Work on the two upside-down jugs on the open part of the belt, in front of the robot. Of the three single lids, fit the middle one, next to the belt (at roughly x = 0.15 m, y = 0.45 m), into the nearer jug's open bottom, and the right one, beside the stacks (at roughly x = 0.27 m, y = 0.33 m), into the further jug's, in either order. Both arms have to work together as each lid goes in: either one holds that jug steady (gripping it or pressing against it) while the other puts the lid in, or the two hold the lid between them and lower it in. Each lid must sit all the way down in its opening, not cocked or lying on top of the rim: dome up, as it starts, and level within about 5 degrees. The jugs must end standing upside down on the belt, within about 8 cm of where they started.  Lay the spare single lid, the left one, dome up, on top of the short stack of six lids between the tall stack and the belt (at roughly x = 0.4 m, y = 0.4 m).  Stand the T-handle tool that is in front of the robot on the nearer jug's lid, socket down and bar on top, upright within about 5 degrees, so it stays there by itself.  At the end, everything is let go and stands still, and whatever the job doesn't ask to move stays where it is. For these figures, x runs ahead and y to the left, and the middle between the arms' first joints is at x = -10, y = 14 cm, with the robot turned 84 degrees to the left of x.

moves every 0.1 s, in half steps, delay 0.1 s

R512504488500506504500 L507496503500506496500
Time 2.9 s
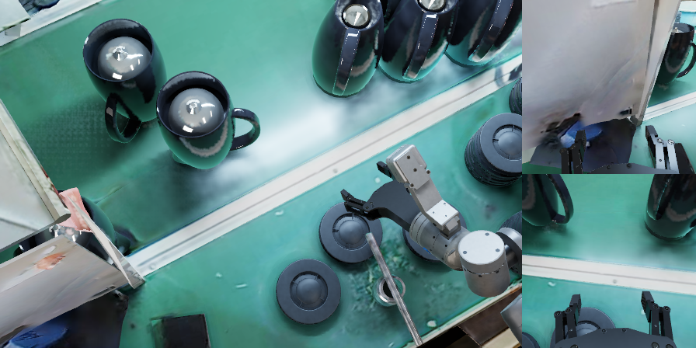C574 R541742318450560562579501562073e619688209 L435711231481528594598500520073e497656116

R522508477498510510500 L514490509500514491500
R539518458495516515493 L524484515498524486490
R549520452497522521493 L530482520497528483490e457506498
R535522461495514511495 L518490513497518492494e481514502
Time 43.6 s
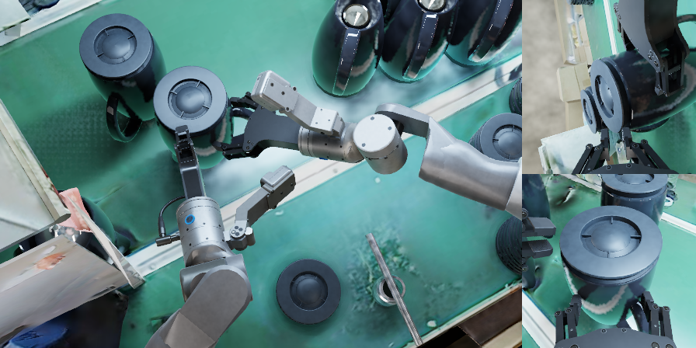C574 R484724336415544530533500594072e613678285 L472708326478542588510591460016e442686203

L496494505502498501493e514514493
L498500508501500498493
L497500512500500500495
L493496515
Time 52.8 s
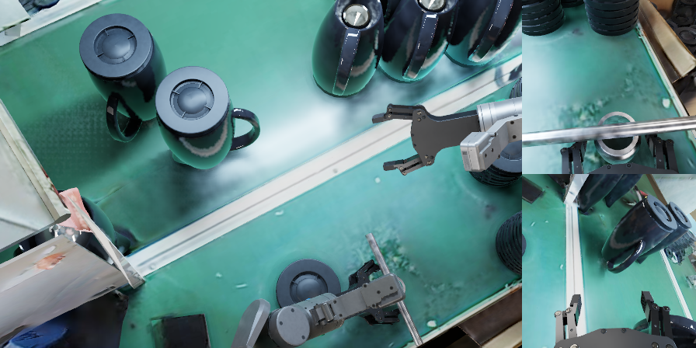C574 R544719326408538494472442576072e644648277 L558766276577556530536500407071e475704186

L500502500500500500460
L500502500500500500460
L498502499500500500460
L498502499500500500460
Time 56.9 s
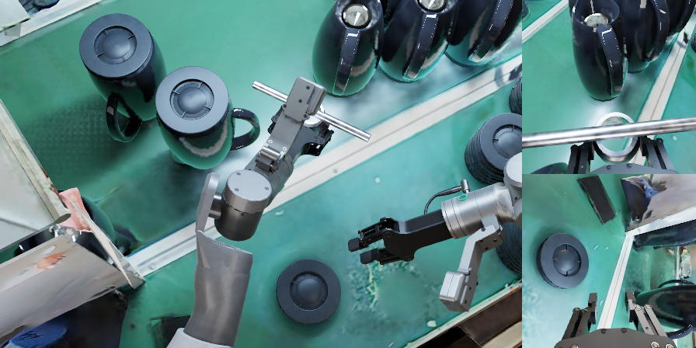C574 R535733284416551480445423534032e647649272 L519724341538558572589499454050e473696218

R487522461513502501500 L453430520504484500490
R489522462510502502500 L453430520505482498490
R491522463510502502500 L454432518505482498490
R492526465512502503500 L453434516505482498490e488490512
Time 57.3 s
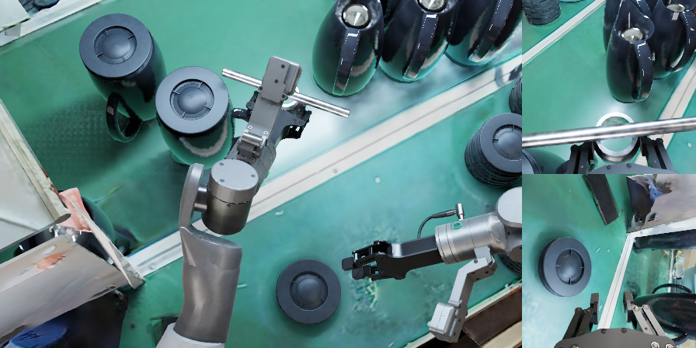C574 R533738278415552487447420526029e648651270 L508714344528558576594500466050e472695219

R492526465512502503500 L449438514505480498490e486490511
R495528467512502503500 L439442514504478502490
R496526470512502503500 L445450510503480499490
R498534471512504503500 L446452508505476498490
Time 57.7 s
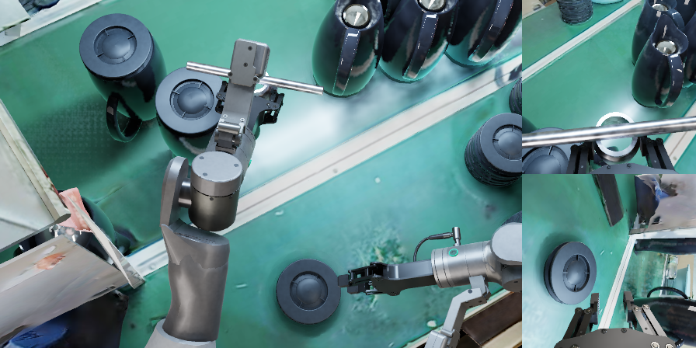C574 R532742273414550493449416518029e648655267 L496705346516558580598500481050e472694220

R501540474514504504500 L438458505505472498490
R504534478509504504500 L455470501503480497490e497498503
R506536483509504504500 L461480498503480499490e491498500
R509538486509504504500 L455484497504478502490
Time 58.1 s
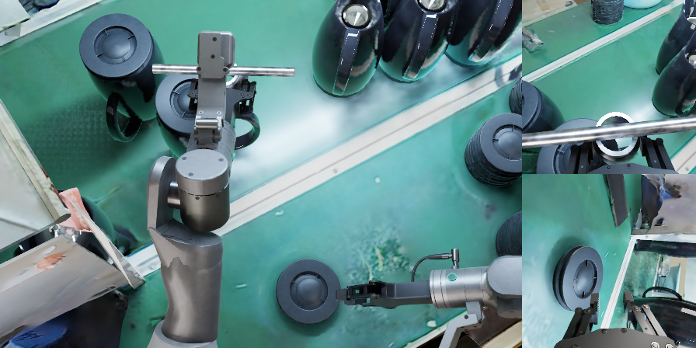C574 R532749270412547501453412510029e647660264 L485702345501558581600501498050e475695220

R509538486507502503500 L461486498504480500490
R507526490505502503500 L478488499503488499490
R507522494504502502500 L483490499503490499490e492498498
R507522494504502502500 L484490497503488499490e484498497
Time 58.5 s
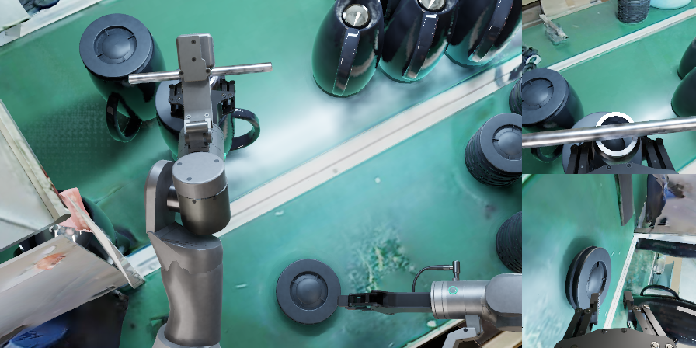C574 R533754268411545504455411506029e646664261 L479702344492558581600500509050e476695220

R506522496504502502500 L481490498504490502490
R504518495 L487486500504492500490
R505516498502502501500 L489490499504494500490
R503512497 L493490501504496500490e480496500
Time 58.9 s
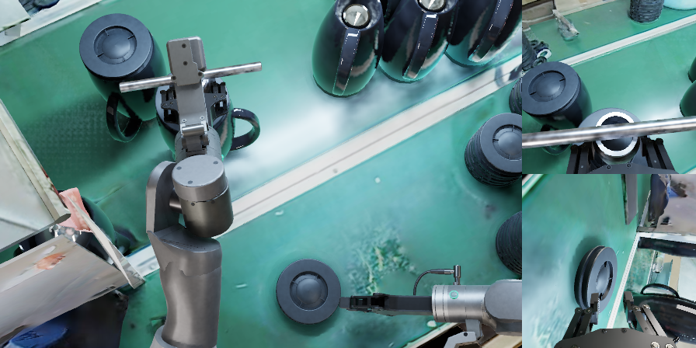C574 R534757268410543506457410504029e646666260 L475702343487558581599501516050e474695219

R504512495501500503500 L493490501503494499490e473494501
R503512497 L487488500504494502490
R505514498502500501500 L492490503504496500490
R501508498e499508488 L497490501
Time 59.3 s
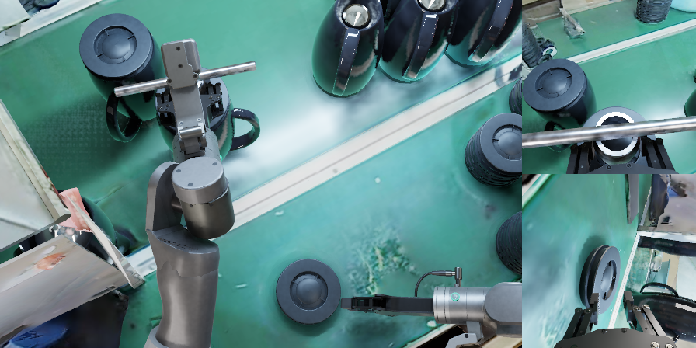C574 R535759268409542506458409503029e645667259 L473703343484557580598501519050e471695219

R499504497 L499490502e490496502
L501488503e489496504
L500486504
L502486505
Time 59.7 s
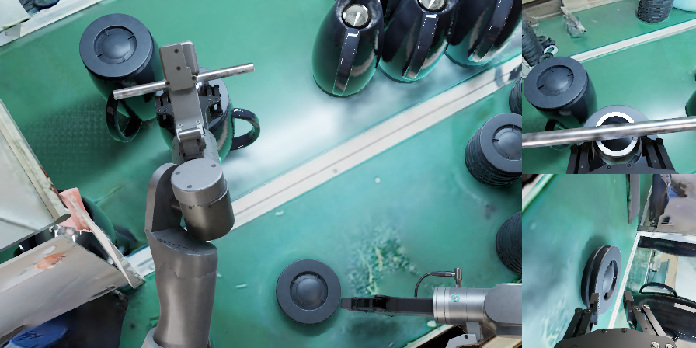C574 R535759268409542507458409502029e645668258 L473703342484558580598500519050e470695218

L502486505
L503488503
L501492503
hold
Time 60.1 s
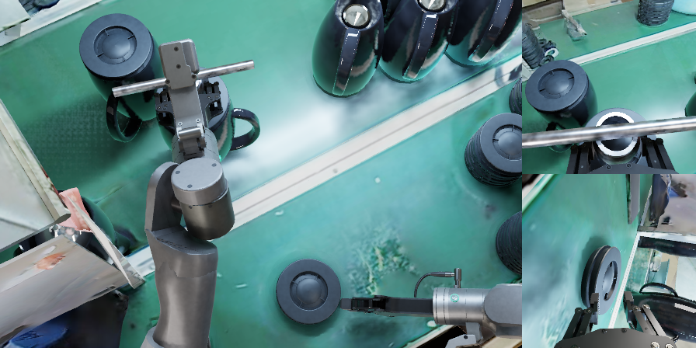C574 R535759268409542507458409503029e645668258 L473702343484557581598500519050e470695219

hold
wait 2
L503506499
L503512499
L503512497
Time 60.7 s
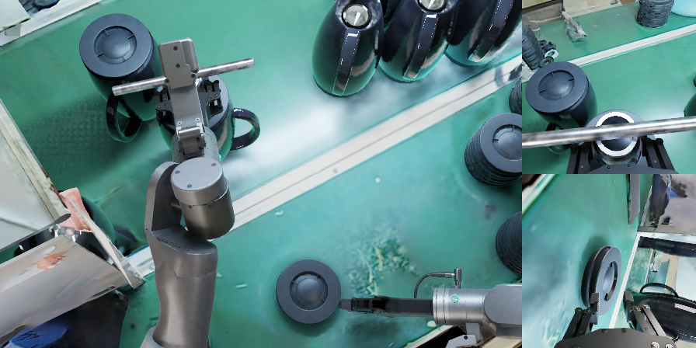C574 R535759268409542507458409503029e645668257 L474701343484556581598499519050e469694219

L499514497e470492499
L499516497e461488498
L492512498
L496510500
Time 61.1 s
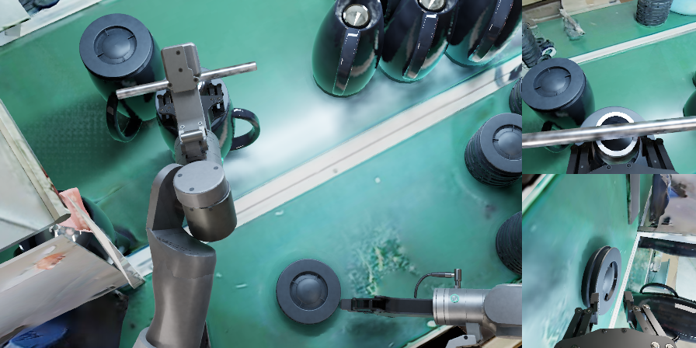C574 R535759268409542507458409503029e645668257 L474704343484556581598499519050e466693218

L498510499
L498510499e476490500
L498512499e471488500
L492510498
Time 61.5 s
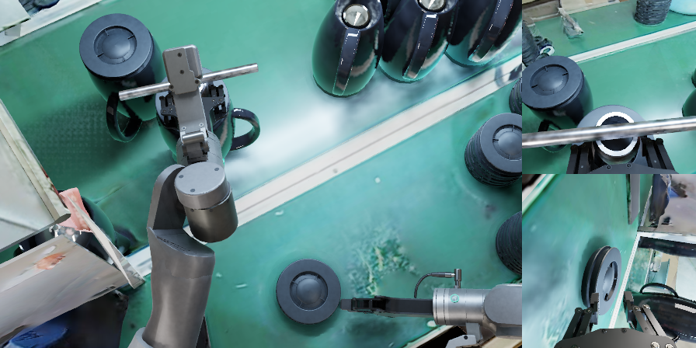C574 R535759268409542507458409503029e645668257 L474705343485556581598499519050e463693218

L495510497
L498512499
L498514499
L499516497e485492500
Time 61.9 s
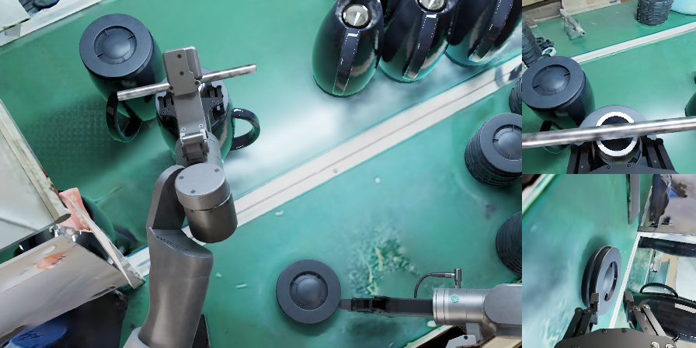C574 R535759268409542507458409503029e645668257 L474705343484555582598499519050e461692218

L497518497e482492501
L497520497
L498524495
L500500500500500500490
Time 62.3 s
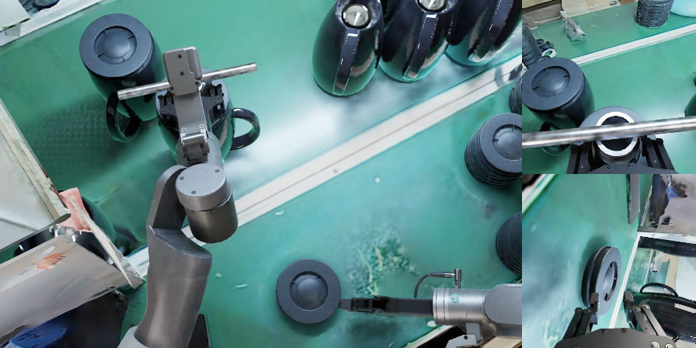C574 R535759268409542507458409503029e645668257 L474705344484554582598499519050e459691218

hold
hold
L498504499
L498504499
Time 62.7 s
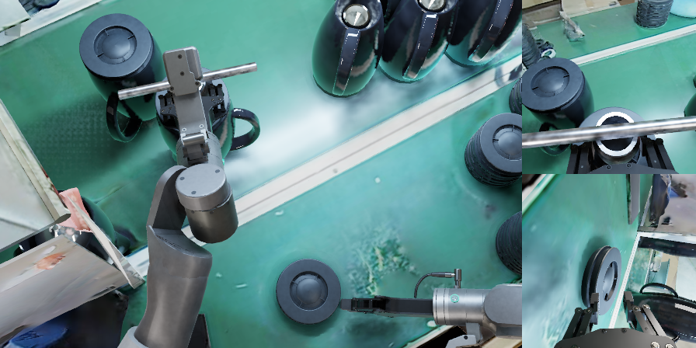C574 R535759268409542507458409503029e645668257 L474705344484555582598499519050e459691218

R499506497
R499510493
R499508493
R497508492
R495510491
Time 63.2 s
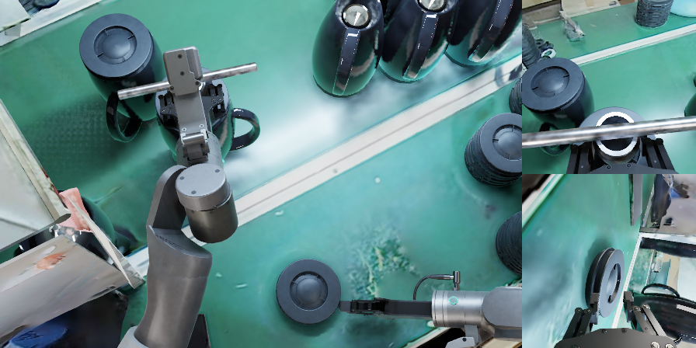C574 R535761267410542507458409503029e644670257 L474705344484555582598499519050e459691218

R496508494
R498508499
R498510499
R498512499
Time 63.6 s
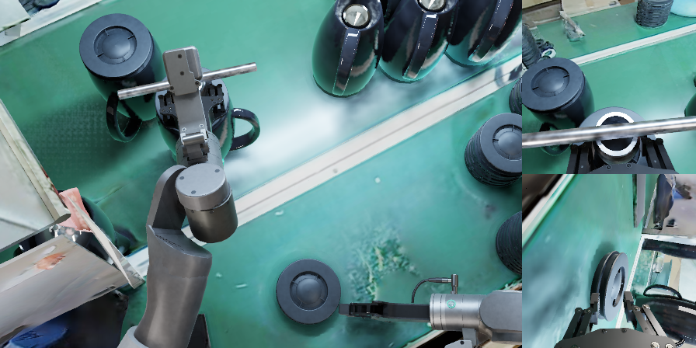C574 R535763266410542507458409503029e643671256 L474705344484555582598499519050e459691218

R498512499
R498510499
R498508499
R498506499
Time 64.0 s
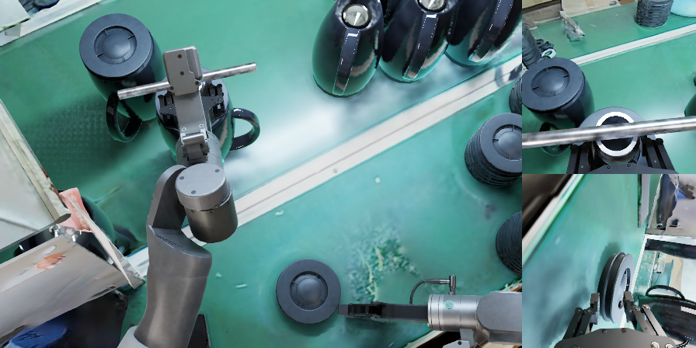C574 R535766266410542507458409503029e642673255 L474705344484555582598499519050e459691218

R498506499
R500508500
R500500500
R500500500
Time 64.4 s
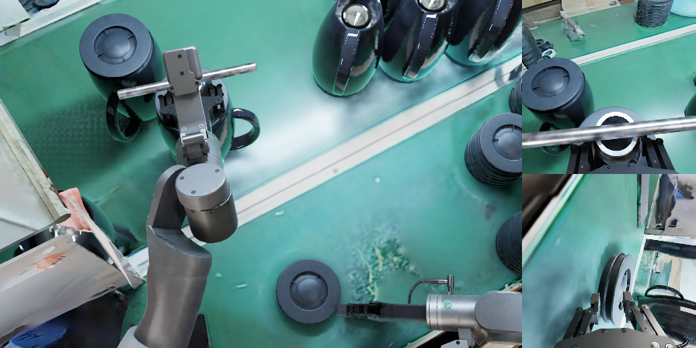C574 R534766266409541507459409503028e642674255 L474705344484555582598499519050e459691218

hold
hold
R496500500
R488500501
